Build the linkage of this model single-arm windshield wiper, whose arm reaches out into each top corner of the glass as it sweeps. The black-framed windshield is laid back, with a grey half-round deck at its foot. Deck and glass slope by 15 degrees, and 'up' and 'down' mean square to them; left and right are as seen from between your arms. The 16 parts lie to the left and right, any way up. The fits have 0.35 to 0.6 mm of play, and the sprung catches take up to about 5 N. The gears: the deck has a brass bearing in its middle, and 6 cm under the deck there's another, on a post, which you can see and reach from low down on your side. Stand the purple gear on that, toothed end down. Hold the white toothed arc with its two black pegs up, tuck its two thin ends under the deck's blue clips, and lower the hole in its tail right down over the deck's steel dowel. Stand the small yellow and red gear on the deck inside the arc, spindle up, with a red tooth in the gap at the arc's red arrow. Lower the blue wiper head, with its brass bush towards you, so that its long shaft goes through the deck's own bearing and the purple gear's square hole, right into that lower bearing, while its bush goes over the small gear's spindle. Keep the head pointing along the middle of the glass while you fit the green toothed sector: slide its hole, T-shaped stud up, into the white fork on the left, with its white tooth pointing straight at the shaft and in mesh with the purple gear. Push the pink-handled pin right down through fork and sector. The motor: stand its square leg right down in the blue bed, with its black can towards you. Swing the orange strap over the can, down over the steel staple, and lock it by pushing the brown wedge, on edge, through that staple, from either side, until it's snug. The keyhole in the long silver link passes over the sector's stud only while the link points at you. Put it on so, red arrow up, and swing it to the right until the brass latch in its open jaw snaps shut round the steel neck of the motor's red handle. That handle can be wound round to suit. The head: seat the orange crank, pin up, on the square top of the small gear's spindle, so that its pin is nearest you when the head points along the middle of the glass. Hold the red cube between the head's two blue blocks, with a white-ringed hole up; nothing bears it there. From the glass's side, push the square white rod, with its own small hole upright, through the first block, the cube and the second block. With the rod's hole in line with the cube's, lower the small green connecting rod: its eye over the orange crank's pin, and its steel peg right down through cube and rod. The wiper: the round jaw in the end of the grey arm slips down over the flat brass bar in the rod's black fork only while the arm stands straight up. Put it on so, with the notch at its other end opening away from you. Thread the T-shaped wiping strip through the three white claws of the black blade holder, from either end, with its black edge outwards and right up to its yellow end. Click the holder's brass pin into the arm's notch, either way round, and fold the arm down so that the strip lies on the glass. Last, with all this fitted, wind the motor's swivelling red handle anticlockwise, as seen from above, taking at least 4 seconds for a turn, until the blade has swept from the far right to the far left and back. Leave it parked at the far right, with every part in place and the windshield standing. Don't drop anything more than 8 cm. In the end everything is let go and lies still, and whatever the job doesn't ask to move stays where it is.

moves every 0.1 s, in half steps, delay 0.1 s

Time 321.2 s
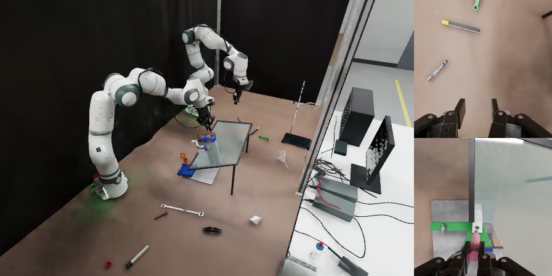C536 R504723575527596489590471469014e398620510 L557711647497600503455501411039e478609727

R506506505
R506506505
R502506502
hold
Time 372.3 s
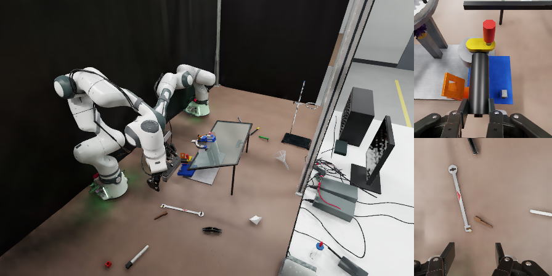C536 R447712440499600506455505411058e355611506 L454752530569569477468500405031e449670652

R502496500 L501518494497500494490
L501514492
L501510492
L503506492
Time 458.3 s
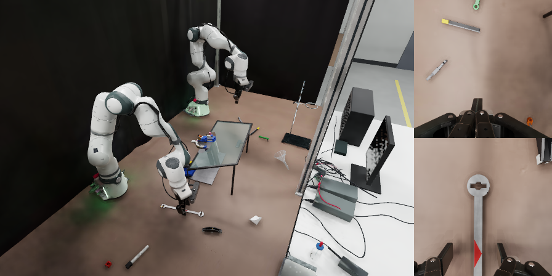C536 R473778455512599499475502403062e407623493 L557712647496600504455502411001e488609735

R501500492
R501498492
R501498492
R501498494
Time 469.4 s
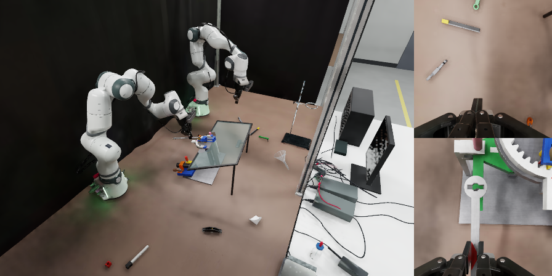C536 R473749586536592486468499405012e388620521 L557712647496600504455502411001e488609735

R496494496
R496494496
R496494496
R497496494
R495498493
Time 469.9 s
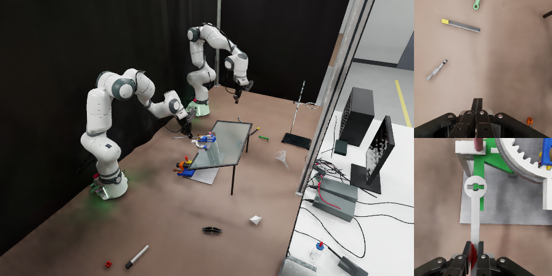C536 R473748587537592487468499405012e388619520 L557712647496600504455502411001e488609735

R495500493
R495502493
R496502496
hold
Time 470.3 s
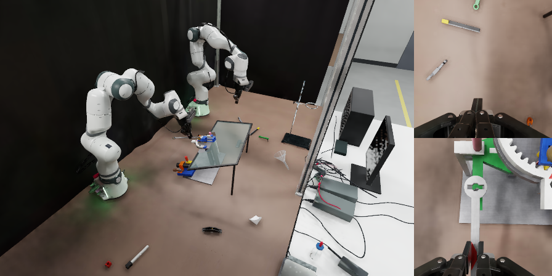C536 R472748586536592487468499405012e388619520 L557712647496600504455502411001e488609735

hold
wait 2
R502504500506500497490
R502510500511498495490
R502516500515498493490
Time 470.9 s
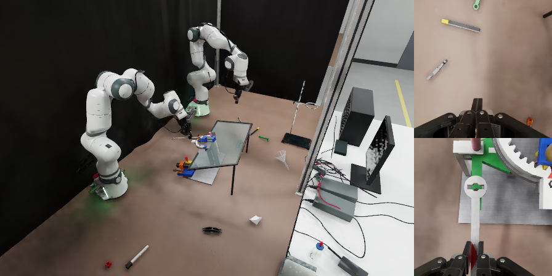C536 R472748586537592487468500405012e388619520 L557712647496600504455502411001e488609735

R502518496517498494490
R504518496519498494490
R504518496519498494490
R502512496514498497490
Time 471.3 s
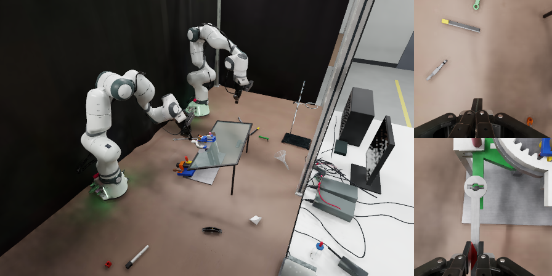C536 R472751586540591495470508405012e388619519 L557712647496600504455502411001e488609735

R502506498508500499490
hold
R504496502
R504496502
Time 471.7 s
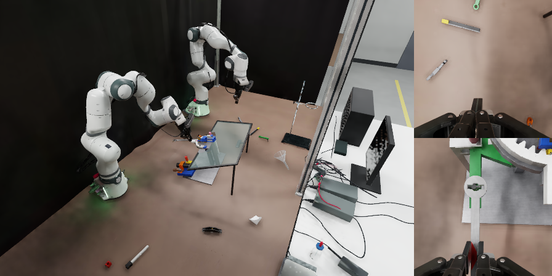C536 R472752585541591498470511405012e389619518 L557712647496600504455502411001e488609735

R504496502
R504498502
hold
hold
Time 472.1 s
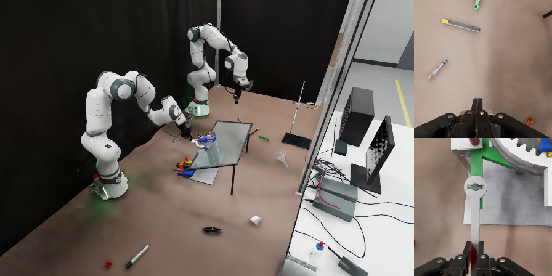C536 R473752585541591499470513405012e388619518 L557712647496600504455502411001e488609735

hold
hold
hold
hold
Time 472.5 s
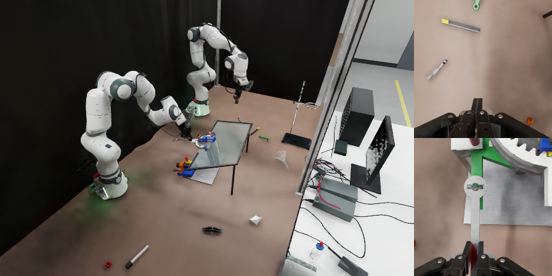C536 R473752586541591499470513405012e388619518 L557712647496600504455502411001e488609735

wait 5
R500504500
R500506498
R502508498
R502510498500500498490
R504512500
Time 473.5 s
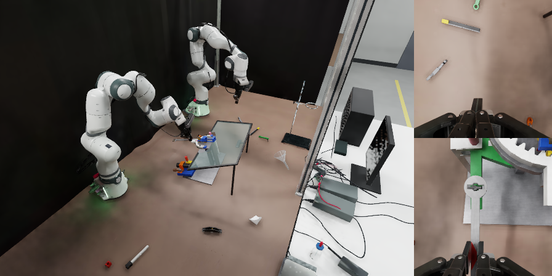C536 R473752585542591499470513405012e388619518 L557712647496600504455502411001e488609735

R504512502
R503514506498500500490
R505514509
R505516511494500501490
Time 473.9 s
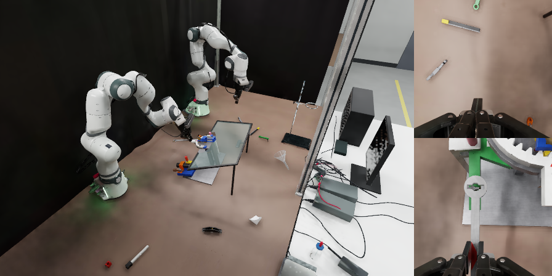C536 R473752585542591499470513405012e388619518 L557712647496600504455502411001e488609735

R507516511492502503490
R509516511486504505490
R511516513483504506490
R508516517483504508490
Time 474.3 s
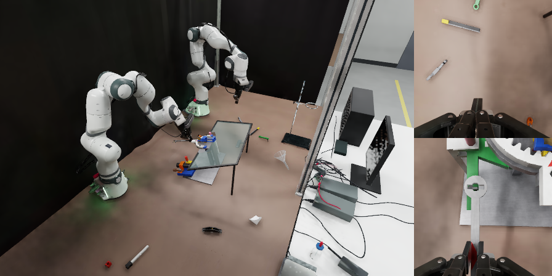C536 R473753584542591495469509405012e388619519 L557712647496600504455502411001e488609735

R506520517483504510490
R507522515485502511490
R505522512487502509490
R505524514493500507490
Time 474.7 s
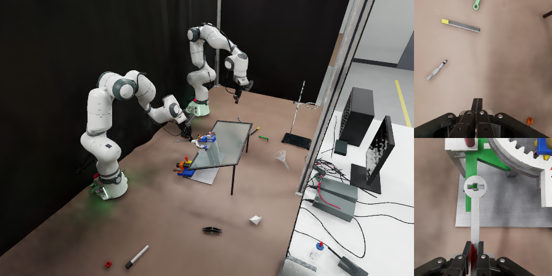C536 R473753584540591488467502406012e389620521 L557712647496600504455502411001e488609735

R503524514497500506490
R501522514499498506490
R501518514499500506490
R501518514499500506490
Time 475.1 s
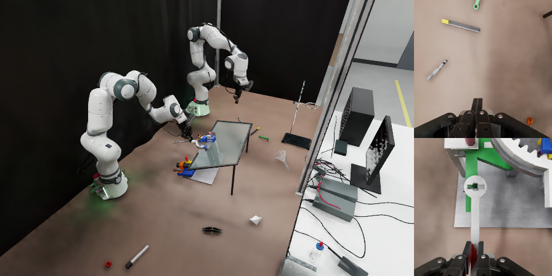C536 R474754584540591486466501406012e390621522 L557712647496600504455502411001e488609735

R501518514499500506490
R501518514499500506490
R501516514499498506490
R501514510
R501510506
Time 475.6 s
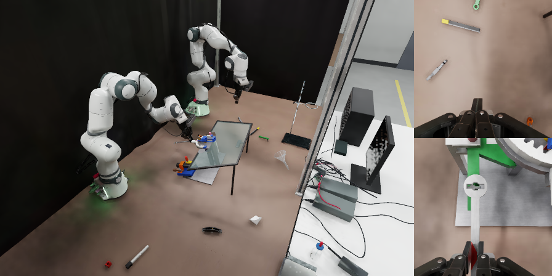C536 R474755585539591486466500406012e390622523 L557712647496600504455502411001e488609735

R502504500
hold
hold
R498496500
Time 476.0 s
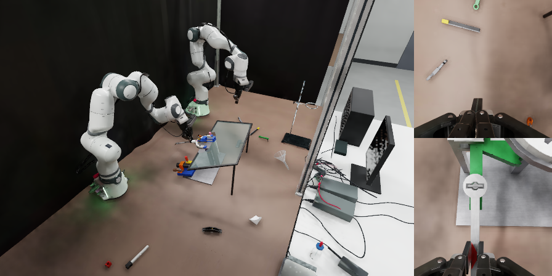C536 R474757586538591486467499406012e391623525 L557712647496600504455502411001e488609735

R498496500
R498496500
R498496500
R498496500
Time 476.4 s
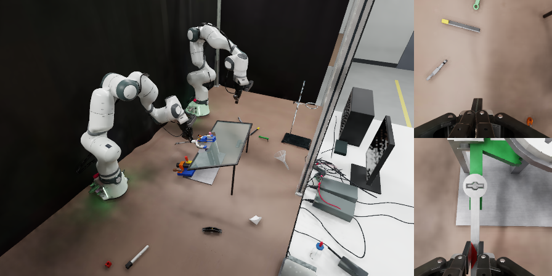C536 R474757586538592486467499406012e391623524 L557712647496600504455502411001e488609735

R498496500
R498496500
R498496500
R498496500
R498496500
R498496500
R498496500
R498496500
R498496498
R496498498
R496500498
R496500496
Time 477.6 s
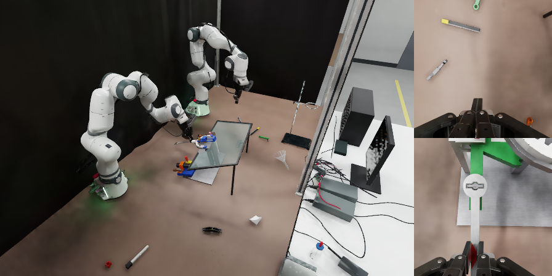C536 R474756586538592487467500406012e391623524 L557712647496600504455502411001e488609735

R496500496
R496500496
R496498498500500504490
R498498500501502506490
R498496500503502510490
R498496502503502510490
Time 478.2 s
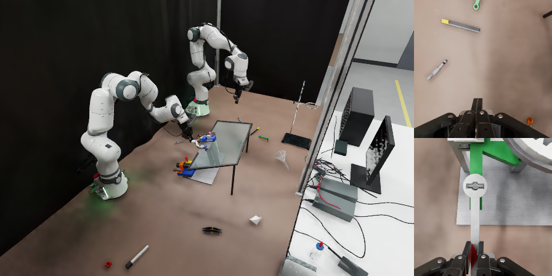C536 R474756586536592487467500406012e391622524 L557712647496600504455502411001e488609735

R500496502503500510490
R502498502503502510490
R504502502503502512490
R504504502503502514490
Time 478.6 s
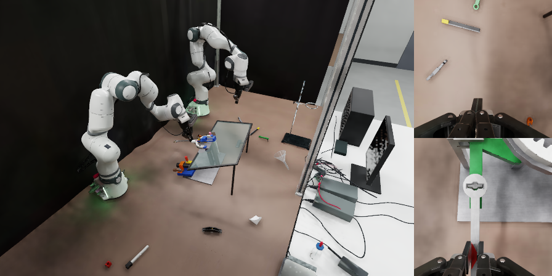C536 R473755586531594490467501406012e392622522 L557712647496600504455502411001e488609735

R504506502501502510490
R506510501499502506490
R506512501
R506512501
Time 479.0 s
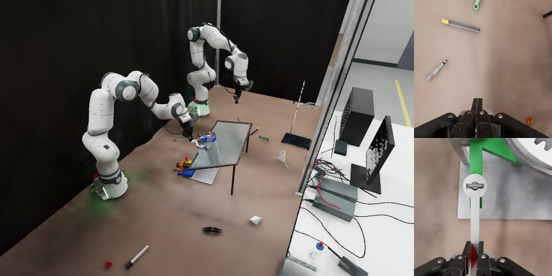C536 R473754586527596491467501406012e392621521 L557712647496600504455502411001e488609735

R506512501
R506512501
R506512503
R506512503
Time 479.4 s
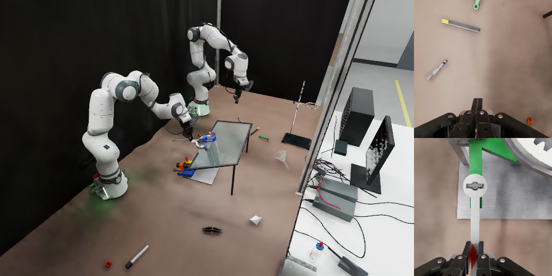C536 R473754586526596491466500406012e392622521 L557712647496600504455502411001e488609735

R506512503
R504510502
R502504504
R502498504
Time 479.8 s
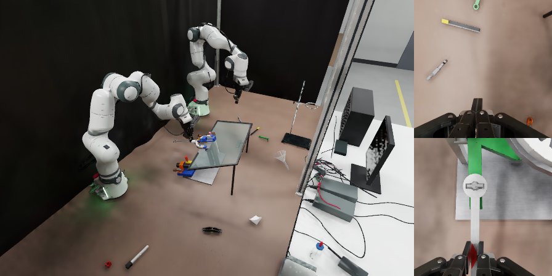C536 R474756586526596489466499406012e394622522 L557712647496600504455502411001e488609735

R500494504
R500494504
R500494504
R500494504
R500494502
R498496500
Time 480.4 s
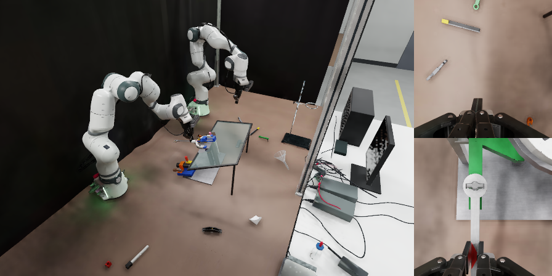C536 R474756586526596490466499406012e394623522 L557712647496600504455502411001e488609735

R498496500
R498496500
R498496500
R498496500
R498496500
R498496500
R498496500
R498496498
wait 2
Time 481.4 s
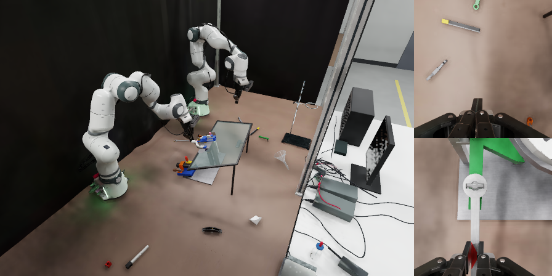C536 R474755587526596490466500406012e394623522 L557712647496600504455502411001e488609735

hold
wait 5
R499502494498494500490
R497504490498488502490
R495504488496484502490
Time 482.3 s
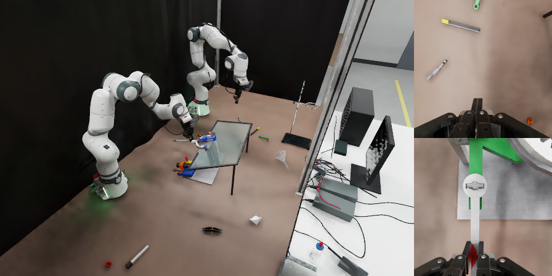C536 R474755586526596490466500406012e393622522 L557712647496600504455502411001e488609735

R495504486496480502490
R494504479494472503490
R494504473492466503490
R495502467490458503490
